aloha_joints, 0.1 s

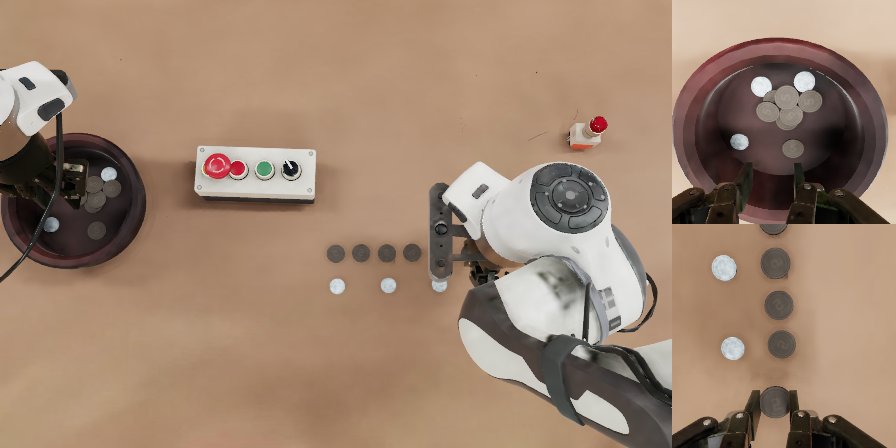R joints 18 7 8 -150 -1 156 -62, 386 -333 45, 0 0 -100, 100 0 0, 28. L joints -28 15 -3 -122 -6 125 -27, 440 259 110, -22 0 -98, 3 -100 0, 38. Camera 267 -113 892, 18 -2 -98, 2 -100 2
[-0.484, 0.268, -0.049, -2.134, -0.106, 2.183, -0.467, 0.43, 0.308, 0.122, 0.140, -2.622, -0.012, 2.730, -1.090, 0.32]

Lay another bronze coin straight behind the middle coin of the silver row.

[-0.484, 0.272, -0.049, -2.130, -0.104, 2.178, -0.468, 0.43, 0.311, 0.165, 0.135, -2.598, -0.044, 2.748, -1.098, 0.00]
